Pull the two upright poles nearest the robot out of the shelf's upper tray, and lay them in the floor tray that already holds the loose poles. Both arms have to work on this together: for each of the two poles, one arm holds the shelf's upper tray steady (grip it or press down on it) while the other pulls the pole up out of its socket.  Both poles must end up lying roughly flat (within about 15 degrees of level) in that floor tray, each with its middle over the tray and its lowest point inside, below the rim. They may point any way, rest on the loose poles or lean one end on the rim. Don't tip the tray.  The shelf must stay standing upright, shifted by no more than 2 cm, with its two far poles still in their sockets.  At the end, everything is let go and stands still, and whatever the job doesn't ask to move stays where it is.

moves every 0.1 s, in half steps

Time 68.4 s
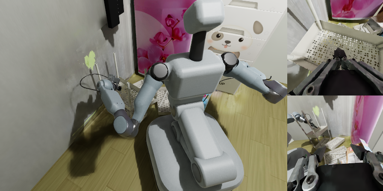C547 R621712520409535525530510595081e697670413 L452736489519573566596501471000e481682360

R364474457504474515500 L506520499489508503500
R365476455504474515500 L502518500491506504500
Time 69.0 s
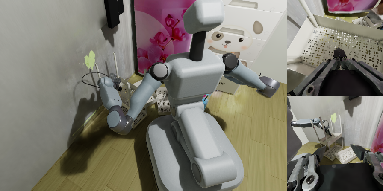C547 R577706506401517498500508600081e700678433 L453742489521578558594501465000e472677362

R368484452504472515500 L500522498
R367482454504472515500 L500518500
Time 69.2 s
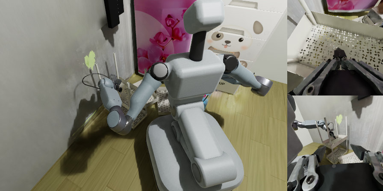C547 R564705501401512489489506599081e697686442 L454744489521578558594500465000e472677362

R369484456504474515500 L500516500
R370486458504474515500 L498516500e489486502
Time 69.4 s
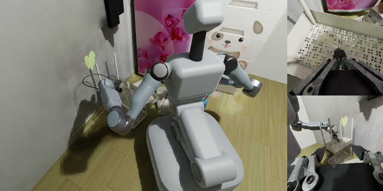C547 R550703497402507480480503598081e689697449 L454745489521578558594501465000e472676363

R370488458503478515500 L498514500e485482501
R370490458503482513500 L499516498
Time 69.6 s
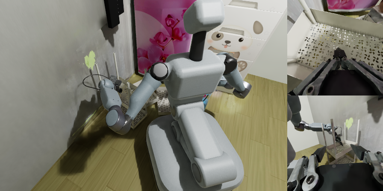C547 R537702492404503473473501596081e679706455 L454747489521578558594501465000e471675362

R376492460502488507500 L500514498
R381494463500494502500 L498512500
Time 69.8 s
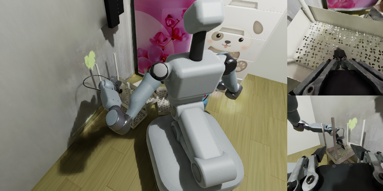C547 R528702490405502470470499595081e671712458 L454748489521579558594500465000e471675362

R401494466 L498510501
R419496470 L498510500e489488502
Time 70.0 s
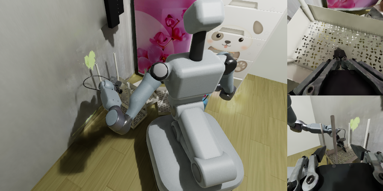C547 R515701485405501469469500595081e661717459 L454749489521578558594500465000e470674363

R437500479 L498508500e487484501
R449500482 L499510498
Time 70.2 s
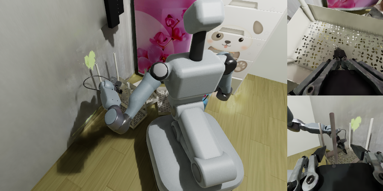C547 R510701484405501469469500595081e657719460 L454749489521578558594501465000e469673363

R462502489 L500508500
R467500490 L500508500
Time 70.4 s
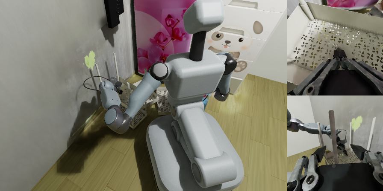C547 R505701482405501469469500595081e653721460 L454750489521579558594500465000e469673363

R475502492 L500506500
R479502493 L498506500e489488502
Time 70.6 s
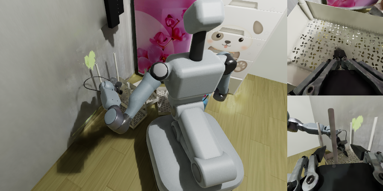C547 R503701481405501469469500595081e651721460 L454751489521578558594501465000e469673363

R488502497 L498504501e489488502
R496500499 L499504498
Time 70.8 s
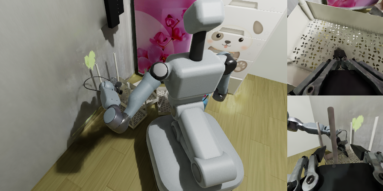C547 R502701481405501469469500595081e650722460 L454751489521578558594501465000e468672363

hold
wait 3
L498504500
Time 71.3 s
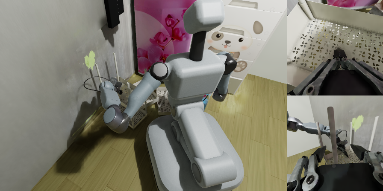C547 R502701481405501469469500595081e650722460 L454751489521578558594501465000e468671363

L498506500
L500508498
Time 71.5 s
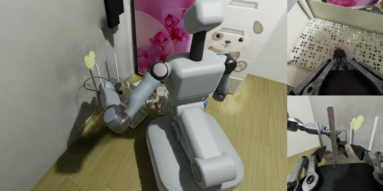C547 R502701481405501469469500595081e650722461 L453752489521578558594500465000e468671363

L500508498
L500508500
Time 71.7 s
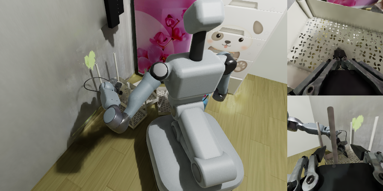C547 R502701481405501469469500595081e650722461 L454752489521578558594500465000e468671363

L498506500
L498506500
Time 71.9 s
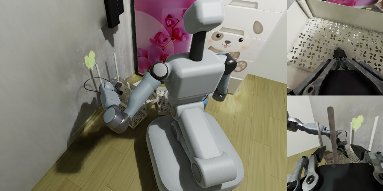C547 R502701481405501469469500595081e650722461 L454753489522578559594500465000e468672363

L499510498
L497512495
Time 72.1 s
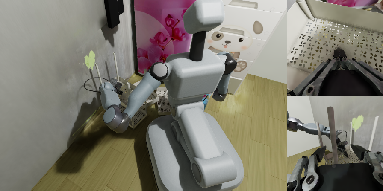C547 R502701481405501469469500595081e650722461 L454753490522578559594501465000e468672363

L498514493
L498516493
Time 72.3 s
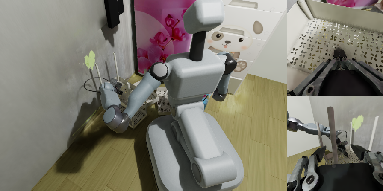C547 R502701481405501469469500595081e650722461 L454753490522577560593501464000e468672363

L498516491
L498518489
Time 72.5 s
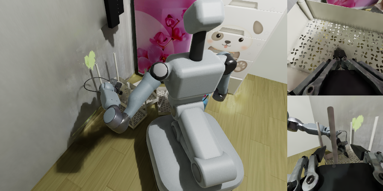C547 R502701481405501469469500595081e650722461 L454753490522577560593501464000e468672363

L497518489
L497518489
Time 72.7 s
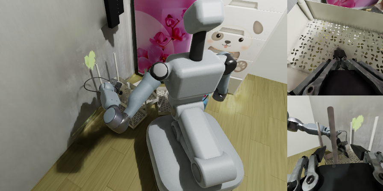C547 R502701481405501469469500595081e650722461 L454753490522577560593502464000e468672363

L497518487
L497518487
R501502486500500500460 L497518487494498501500
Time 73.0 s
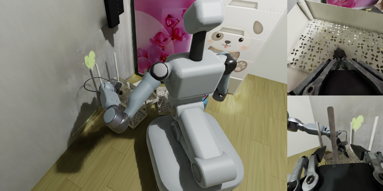C547 R502701481405501469469500595076e650722460 L454753490522577560593502464000e468672363

R502504474500500500460 L497518487494498501500
R504502476500500502460 L497518487
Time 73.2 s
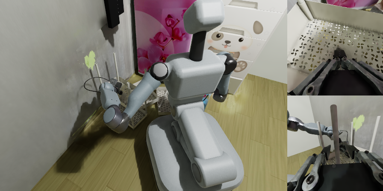C547 R502701478405501469469500595046e651722459 L454753491522577560593501464000e468672364

R504500491500500500460 L497518487
R502500499500500500460 L497518487
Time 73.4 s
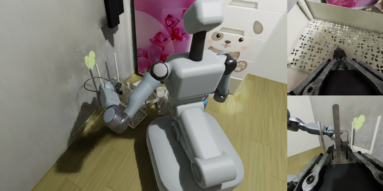C547 R502702478405501469469500595028e651722458 L454753491522577560593501464000e468672364

R500500500500500500473 L497518487
R500500500500500500486 L497518487
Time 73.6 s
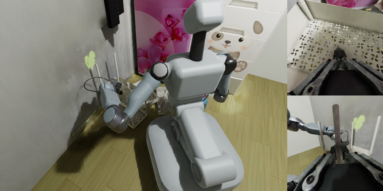C547 R502701478405501469469500595015e651722458 L454753491522577560593501464000e468672364

R502500500500500500486 L497518487
R502488500500500500486 L497516487
R500476500 L497516487
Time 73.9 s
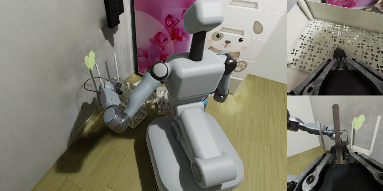C547 R502701478405502469469500595015e651722458 L454753491522577560593501464000e468672364

R500462498 L497516487
R500446498e497498522 L497516487
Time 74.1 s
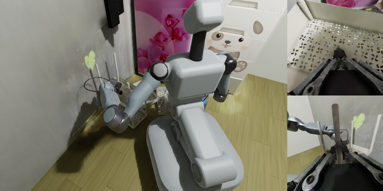C547 R502700478405504469469502595015e651721459 L454753491522577560593502464000e468672364

R500426498502498507490e493498527 L497516487
R503416497502498507490 L499516485
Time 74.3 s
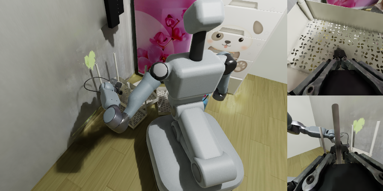C547 R502692478405502469469500595015e650721462 L453753491522577560593502464000e468672364

R502454499 L499516487
R502482500 L499516487
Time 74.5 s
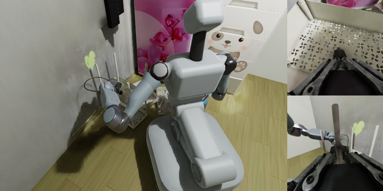C547 R502688477405501469469499595015e649721463 L453753491522577560593502464000e468672364

L499516487
L499516487
L499516487
L499516487
L499516487
L499514487
R509502514497504495490 L499514487
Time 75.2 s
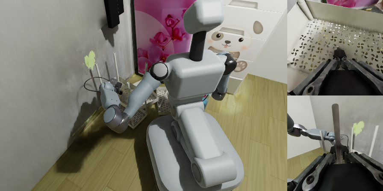C547 R502688478405501469469499595015e649721463 L453753491522577560593502464000e468672364

R520504527492510490490 L499514487
R539508553488520483490 L499516487
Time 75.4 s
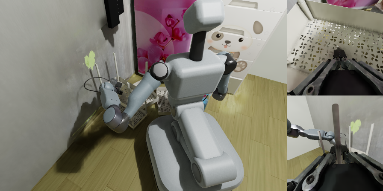C547 R505689482404505474474505596015e651721462 L453753491521577560593502464000e468672364

R551510568485526478490 L499516487
R568522584480534471490e554480488 L499516487
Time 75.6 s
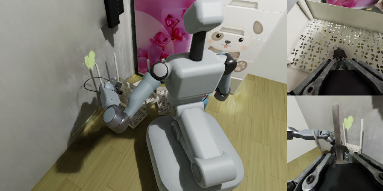C547 R509690488402510481482511598015e654720460 L453753491521577560593502464000e468672364

R577534591477538468490e603444541 L497518487
R582554588477538466490 L497518487
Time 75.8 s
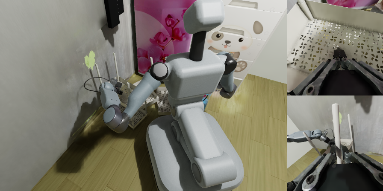C547 R519695501403523496503525597015e667713465 L453753491521577560593502464000e468672364

R580568579480536462490 L499518487
R576580568478536462490e596400564 L499518485
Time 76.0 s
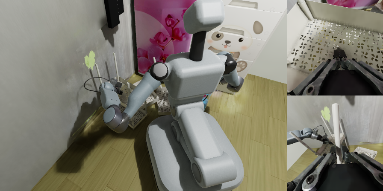C547 R527703509407536507520533592015e678703472 L453753491521577560593502464000e468672364

R576588561480536462490e568416551 L497518485
R572596552478536464490 L497518487
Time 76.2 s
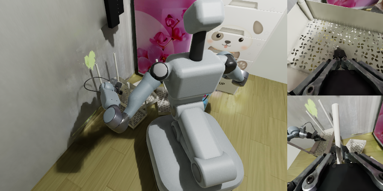C547 R535712516415550516537536586015e684696476 L453753491521577560593502464000e468672364

R567600547475536465490 L497520485
R562606542475536465490e498488524 L497520485
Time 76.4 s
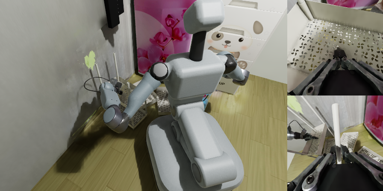C547 R542723520424561522553538576015e684695478 L453753491522577560593502464000e468672364

R562612542476536463490e484504525 L497520485
R556616534476536463490 L497520485
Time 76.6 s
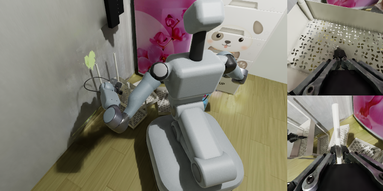C547 R548735525437573525568536564015e682696480 L453753491522577560593502464000e468672364

R549618528475536465490 L497520485
R546624521475538465490e450530527 L497518485
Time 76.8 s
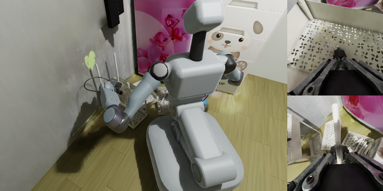C547 R553747527450583526580532551015e677700481 L453753491522577560593502464000e468672364

R544626521476538463490e446524538 L499518485
R541628518476538463490 L499518485
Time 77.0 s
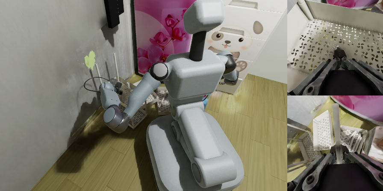C547 R558759529465590525590525536015e671703485 L453753491522577560593502464000e468672364

R536630515475538465490 L497518485
R533636510474538465490e420528532 L497518485
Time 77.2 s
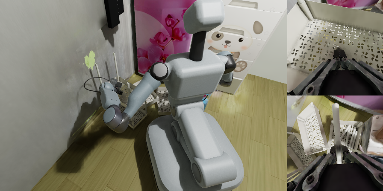C547 R560769530476595521595518525015e664707486 L453753491522577560593502464000e468672364

R531636509474538463490e416520541 L499518485
R528630511482526471490 L499518485
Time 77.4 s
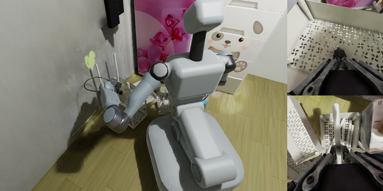C547 R563785531492599513599506508015e654709490 L453753491522577560593502464000e468672364

R519626505488518481490 L497518487
R518608500494510490490 L497518487
